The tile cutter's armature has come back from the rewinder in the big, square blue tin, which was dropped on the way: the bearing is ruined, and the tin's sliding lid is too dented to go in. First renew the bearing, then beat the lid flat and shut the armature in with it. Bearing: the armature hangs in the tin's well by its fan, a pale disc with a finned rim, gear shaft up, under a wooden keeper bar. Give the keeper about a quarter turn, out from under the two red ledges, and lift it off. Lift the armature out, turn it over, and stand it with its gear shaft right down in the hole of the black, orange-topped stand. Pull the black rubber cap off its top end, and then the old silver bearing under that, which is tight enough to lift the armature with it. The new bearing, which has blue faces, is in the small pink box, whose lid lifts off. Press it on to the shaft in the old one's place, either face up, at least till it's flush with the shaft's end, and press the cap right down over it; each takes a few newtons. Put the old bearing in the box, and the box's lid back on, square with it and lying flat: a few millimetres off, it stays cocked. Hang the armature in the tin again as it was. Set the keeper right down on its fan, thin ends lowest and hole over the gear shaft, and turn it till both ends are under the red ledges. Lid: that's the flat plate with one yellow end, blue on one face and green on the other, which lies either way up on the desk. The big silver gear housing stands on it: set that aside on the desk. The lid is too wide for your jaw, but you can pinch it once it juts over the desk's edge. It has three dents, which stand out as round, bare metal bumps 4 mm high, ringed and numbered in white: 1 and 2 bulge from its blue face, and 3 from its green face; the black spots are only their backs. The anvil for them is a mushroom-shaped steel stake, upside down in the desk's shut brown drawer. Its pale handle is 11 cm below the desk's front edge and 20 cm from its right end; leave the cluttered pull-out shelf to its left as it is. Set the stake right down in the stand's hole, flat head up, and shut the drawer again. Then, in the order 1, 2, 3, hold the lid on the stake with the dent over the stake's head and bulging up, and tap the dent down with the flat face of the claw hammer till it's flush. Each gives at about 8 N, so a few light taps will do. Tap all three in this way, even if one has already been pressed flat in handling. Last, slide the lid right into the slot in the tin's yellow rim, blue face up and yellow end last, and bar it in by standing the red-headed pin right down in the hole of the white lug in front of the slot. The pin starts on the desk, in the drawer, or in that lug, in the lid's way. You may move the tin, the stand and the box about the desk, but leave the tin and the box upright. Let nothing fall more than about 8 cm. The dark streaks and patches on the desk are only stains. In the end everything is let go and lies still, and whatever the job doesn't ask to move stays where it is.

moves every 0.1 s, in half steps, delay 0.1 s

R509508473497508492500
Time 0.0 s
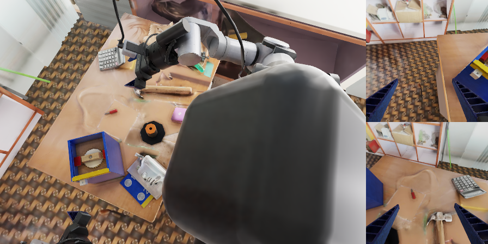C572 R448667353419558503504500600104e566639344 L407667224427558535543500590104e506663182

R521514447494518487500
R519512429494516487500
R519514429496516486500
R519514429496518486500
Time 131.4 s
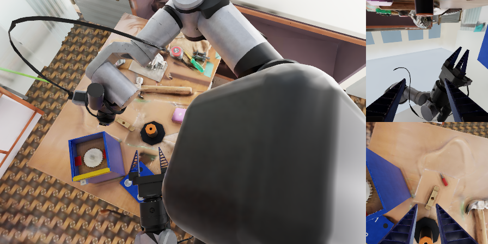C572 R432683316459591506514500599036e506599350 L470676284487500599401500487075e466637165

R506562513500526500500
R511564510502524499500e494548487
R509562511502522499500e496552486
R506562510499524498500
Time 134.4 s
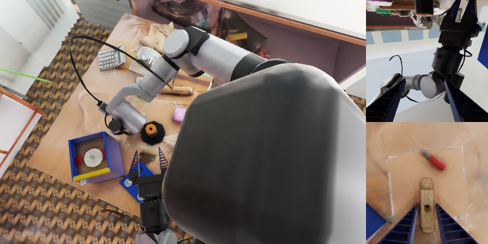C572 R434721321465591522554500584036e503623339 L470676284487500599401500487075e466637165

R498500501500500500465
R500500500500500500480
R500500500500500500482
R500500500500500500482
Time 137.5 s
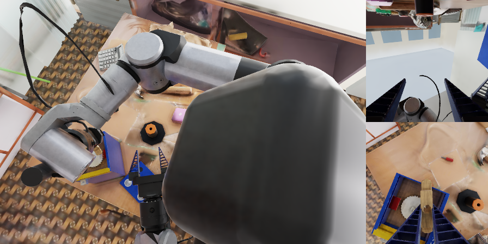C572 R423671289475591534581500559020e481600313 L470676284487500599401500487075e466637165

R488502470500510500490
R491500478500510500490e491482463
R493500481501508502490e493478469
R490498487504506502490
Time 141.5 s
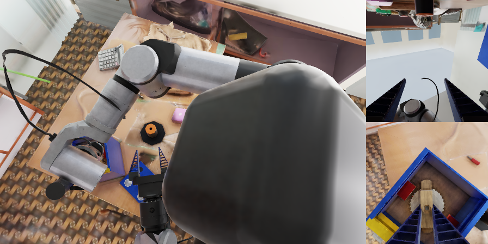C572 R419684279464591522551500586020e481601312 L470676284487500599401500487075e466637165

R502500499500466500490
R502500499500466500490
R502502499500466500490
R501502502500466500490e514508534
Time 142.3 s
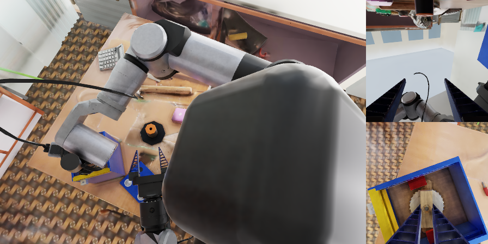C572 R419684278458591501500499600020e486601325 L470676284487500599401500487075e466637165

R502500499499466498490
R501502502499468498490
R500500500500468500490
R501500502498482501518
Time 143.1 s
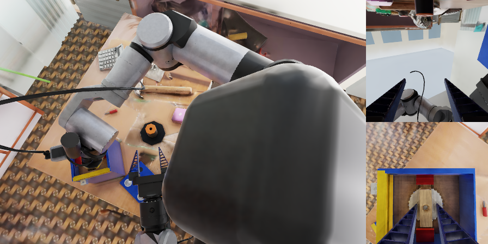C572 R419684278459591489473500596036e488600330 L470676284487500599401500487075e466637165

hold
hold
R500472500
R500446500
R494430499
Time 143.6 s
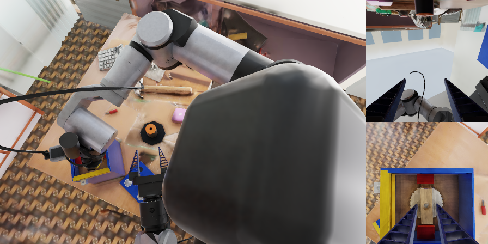C572 R419678278460591489473500596036e488598330 L470676284487500599401500487075e466637165

R497432499e503480505
R497458499e503494505
R499488498
hold
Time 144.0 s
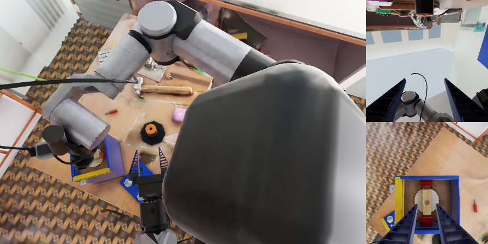C572 R419670278459591489473500596036e489595331 L470676284487500599401500487075e466637165

hold
hold
hold
R514502529503498501488
R525504555506496501488
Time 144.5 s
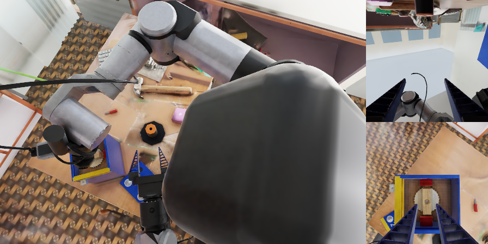C572 R420670282459591490472498596028e491594334 L470676284487500599401500487075e466637165

R530504566507496500494
R521504541
R521504541503496501500
R527506554506494501500
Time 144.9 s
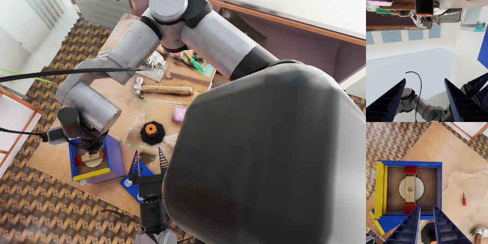C572 R425671293459591492469495595025e497593342 L470676284487500599401500487075e466637165

R531506568507496500500
R522504538
R521504541503498501500e531508528
R527504554506494501500e541506536
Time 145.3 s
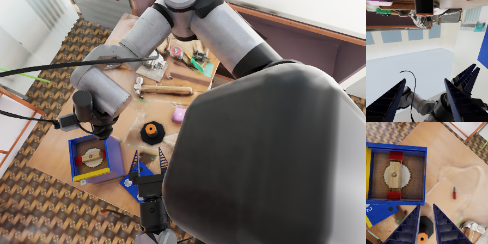C572 R430672301459591493466492594025e503592348 L470676284487500599401500487075e466637165

R530506566507496503500
R519502538
R521504541503498501500
R527504554506496501500
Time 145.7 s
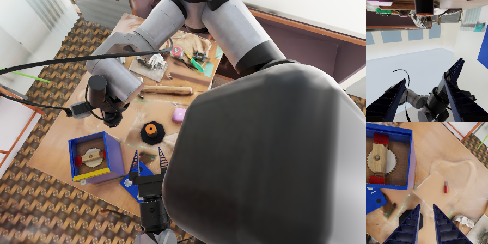C572 R434672312457590495464488592025e511592354 L470676284487500599401500487075e466637165

R530504566507496500500
R520504539
R523506540503498501500
R532506551506494501500
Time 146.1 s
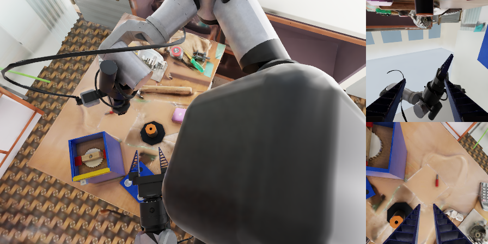C572 R439673323456590497462484591025e519590358 L470676284487500599401500487075e466637165

R539508565507496500500
R524506539
R528508537506496501500
R536510546507494503500
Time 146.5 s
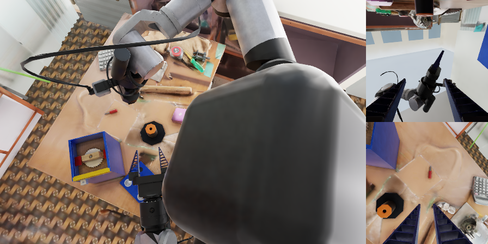C572 R445674333455589500459480589025e528587361 L470676284487500599401500487075e466637165

R546514559507496500500
R529508536504496500500
R533510534506496501500
R544512541508494502500e551492506
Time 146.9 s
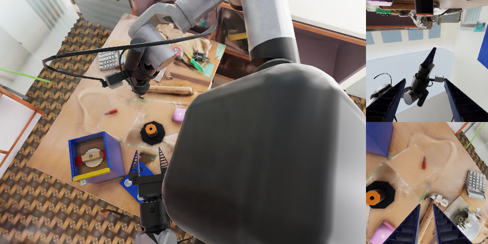C572 R452675343454589502456475586025e537585363 L470676284487500599401500487075e466637165

R559518548509494499500
R533510526506496501500
R538510526506496501500
R552516531508492502500
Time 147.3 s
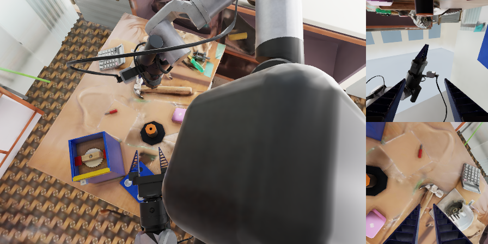C572 R461678350453588505453470583025e546582364 L470676284487500599401500487075e466637165

R563520541510492501500
R543516520504496500500
R545516519507496500500
R555518520508492502500
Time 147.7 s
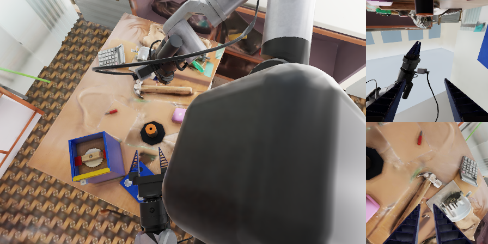C572 R472681357451587509449463577025e555577363 L470676284487500599401500487075e466637165

R570524525509494499500
R545516515504496500500
R547518511504496500500
R559520515509492504500
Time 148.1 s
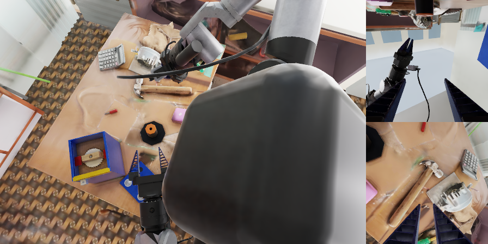C572 R483684362449585512446457573025e560574361 L470676284487500599401500487075e466637165

R575528514510494501500
R551520506503496498500
R549518507504496500500
R558520513510492501500
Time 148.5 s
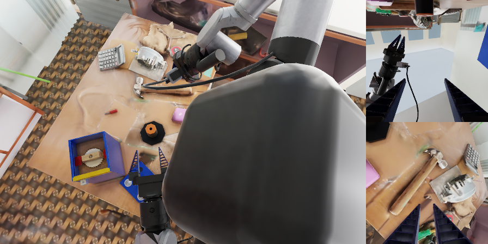C572 R491687364447583515444452568025e563572360 L470676284487500599401500487075e466637165

R576528512509492499500
R549518507504496500500
R554520511506498499500
R559520515511494503500
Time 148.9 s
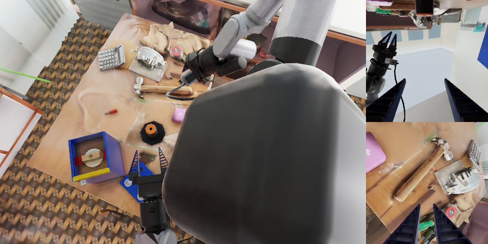C572 R502691366445582517442448562025e566571359 L470676284487500599401500487075e466637165

R578528515509494499500
R551520510506496499500
R552520512506496499500
R560520512508494502500
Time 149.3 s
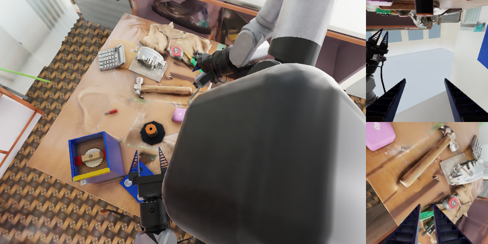C572 R513694368443580519440443556025e566573359 L470676284487500599401500487075e466637165

R576526516512494500500
R551520510506496499500
R551522510506496499500
R556526514510492501500
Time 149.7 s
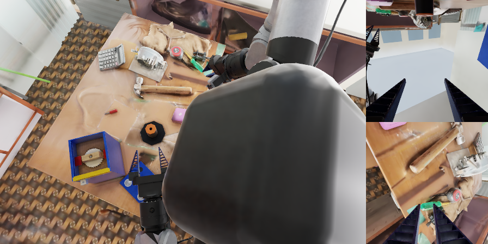C572 R526699371441578522438439549025e566579361 L470676284487500599401500487075e466637165

R572532514510492501500
R550522511507496500500
R544532510506496499500e522538498
R543542513508494502500e528556496
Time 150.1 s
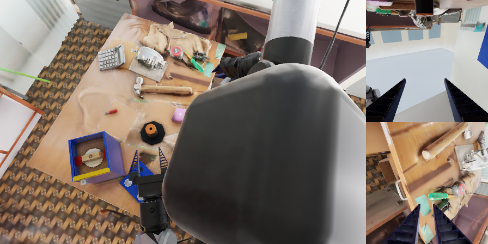C572 R535704373440576523436436544025e566586362 L470676284487500599401500487075e466637165

R557554516511492503500e532572494
R539534513507496500500
R519538512506496501500
R512556511507496503500
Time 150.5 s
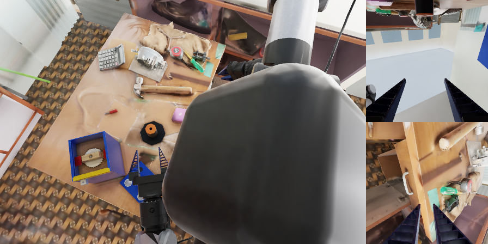C572 R543713375437574525436433537025e570598361 L470676284487500599401500487075e466637165

R517568508507494500500
R507568512507494500500
R497570511506496501500
R492566510506498501500
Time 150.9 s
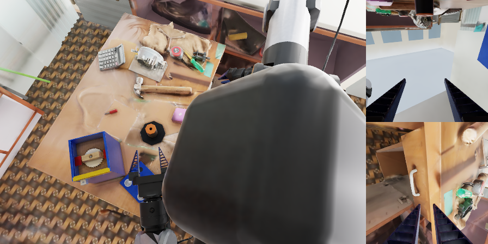C572 R545727376436573526435431532025e572612358 L470676284487500599401500487075e466637165

R493544507
R493536507504498502500
R494536509
R493534504503498501500
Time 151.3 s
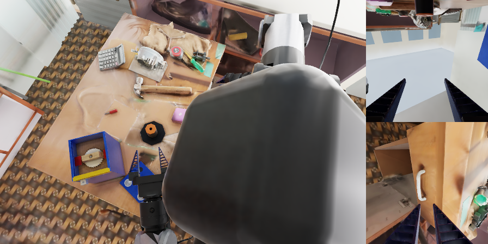C572 R544737377435572527435430530025e572622354 L470676284487500599401500487075e466637165

R494526506
R495522503
R495518503503498501500e508518486
R495514503
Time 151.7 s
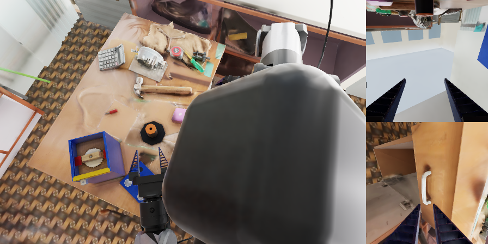C572 R543741378435571527435430528025e572628351 L470676284487500599401500487075e466637165

R500514504
R498514504
R497514499
R496510500
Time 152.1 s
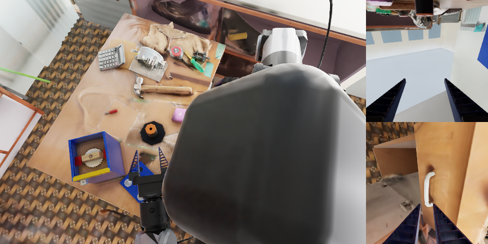C572 R543744378435571528435430527025e572630349 L470676284487500599401500487075e466637165

R496506500
hold
hold
hold
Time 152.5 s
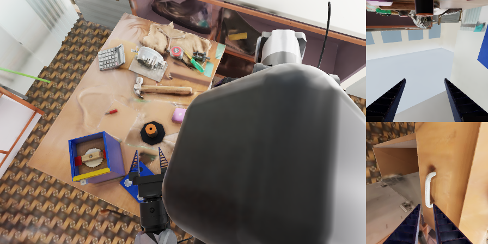C572 R543745378435571527435430527025e572632348 L470676284487500599401500487075e466637165

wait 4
R490510504
R482520509
R480520510
R488510507
R492508505
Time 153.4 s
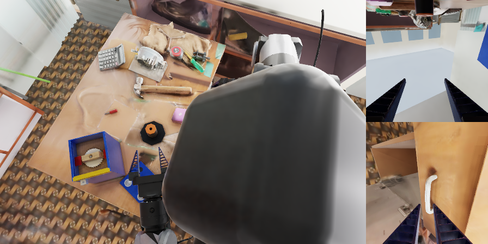C572 R539748380435571527435429528025e570635346 L470676284487500599401500487075e466637165

R492510505
R492510505
R492508505
R493508504
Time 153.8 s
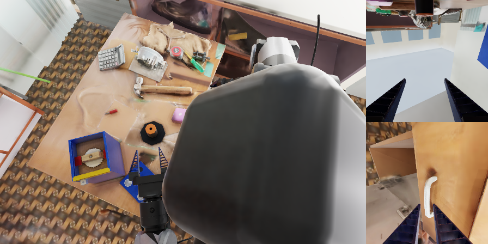C572 R537750381435571528435429528025e569637345 L470676284487500599401500487075e466637165

R493510504
R495508503
R497504502
hold
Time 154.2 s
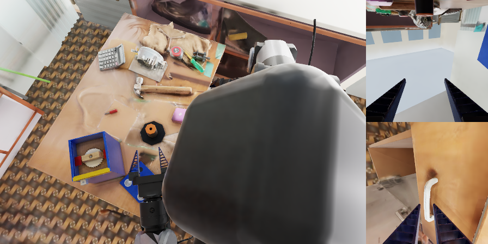C572 R536752381435571528435429528025e568639344 L470676284487500599401500487075e466637165

R502500499500498500475
R502500499500498500476
R502500499500500500489
R503502498500500500493
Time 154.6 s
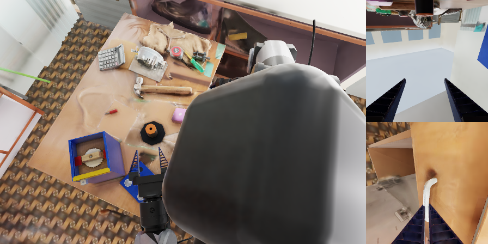C572 R536751381434570527435429527009e568639344 L470676284487500599401500487075e466637165

R502500499500500500493
R502500499500500500493
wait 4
R530500488500500496493
R558502476497500492493
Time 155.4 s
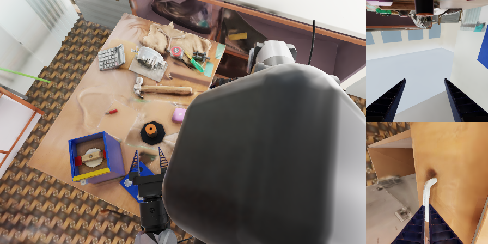C572 R539751380435571527434430527008e569638344 L470676284487500599401500487075e466637165

R552502477496500493493
R550502478496500493493
R561502473497500492493
R554502478497498492493
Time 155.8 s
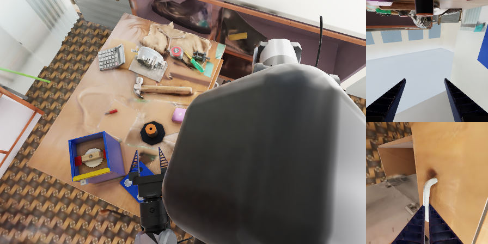C572 R548751376438574526432433529008e572637344 L470676284487500599401500487075e466637165

R554502478497498492493
R561502473496500490493
R556502477497500492493
R556502477496500493493
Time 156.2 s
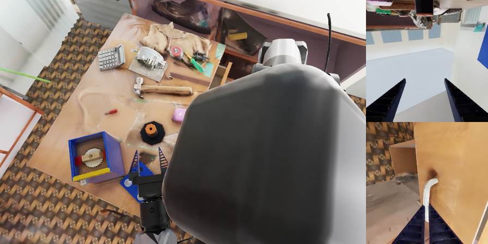C572 R559751372442577525428437529008e576636343 L470676284487500599401500487075e466637165

R562502475495500492493
R554502478497500492493
R556502477497500492494
R562502475496500490494
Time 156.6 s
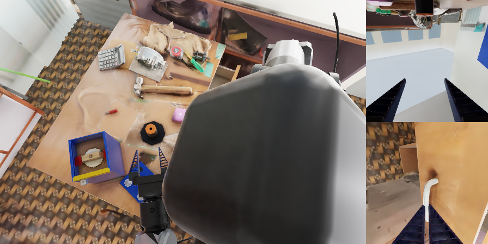C572 R569751368445580523426440531008e580635341 L470676284487500599401500487075e466637165

R554502478496500490494
R556502477496500490494
R553502479497500492493
R556502477497500492493
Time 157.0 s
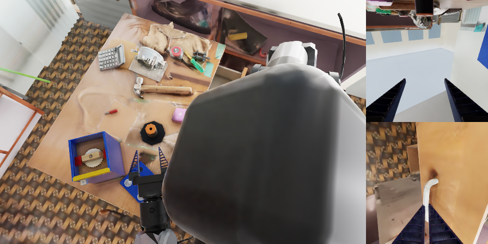C572 R579752363449583522423445532008e583635339 L470676284487500599401500487075e466637165

R538502486497500495493
R529502489497500495493
R527502490
R530504488e518498487
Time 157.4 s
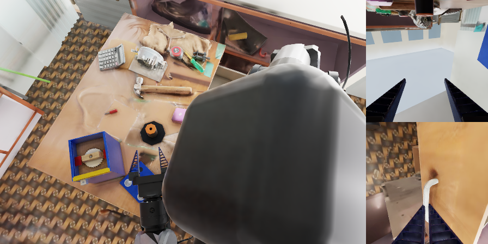C572 R583752362450584521422446533008e585635337 L470676284487500599401500487075e466637165

R530504488499500494493
R524502492
R519502493
R519502493
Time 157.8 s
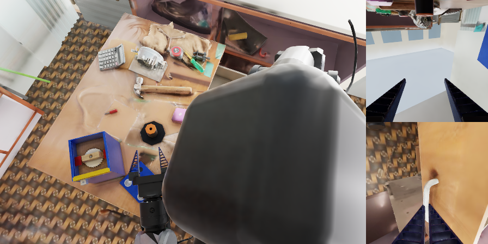C572 R587752360452585520421447533008e587635335 L470676284487500599401500487075e466637165

R521504492500500496493
R521504492
R515502493
R511502495
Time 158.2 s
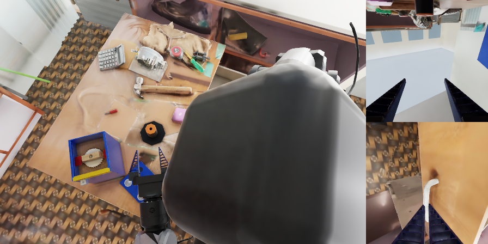C572 R589752359452585520421448532008e588636334 L470676284487500599401500487075e466637165

R508504497
R508504497
R508502497
R508502497
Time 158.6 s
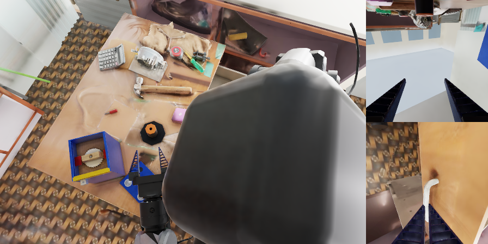C572 R589752359452585520421448532008e588636333 L470676284487500599401500487075e466637165

R508504497
R506504499
R506502499
R506502499
R506502499
R506502499
R506502499
R506502499
R506502499498500497517
R506502499498500497517
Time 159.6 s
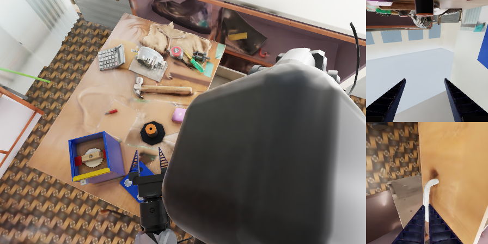C572 R590752359453586520420449533012e588636333 L470676284487500599401500487075e466637165

R502502499499500498512
R495498503
R495498503
R495500503
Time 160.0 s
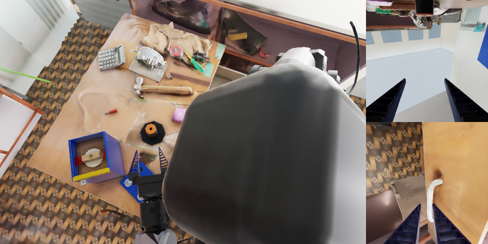C572 R591752358454587519420450533023e588635334 L470676284487500599401500487075e466637165

hold
R511466495498506501500
R524432490497510502500
R522426491489522502500
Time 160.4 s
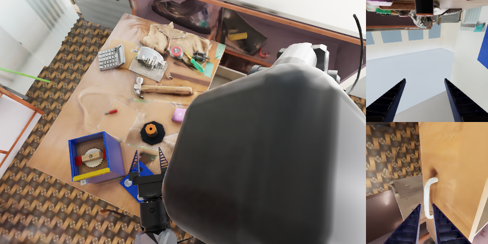C572 R593745358454587520421450535023e588629339 L470676284487500599401500487075e466637165

R505436492484532505500
R493440497484536505500
R497440495484534505500
R493448497484534505500
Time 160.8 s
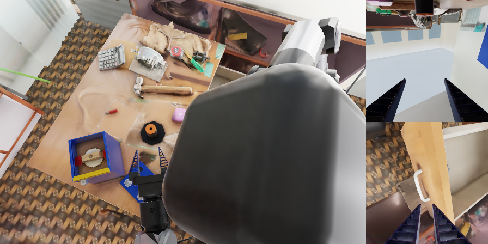C572 R593732358456587521434453558023e587615348 L470676284487500599401500487075e466637165

R492456498485534502500
R484468501485534502511
R479476501484534505511
R473484503487534506506
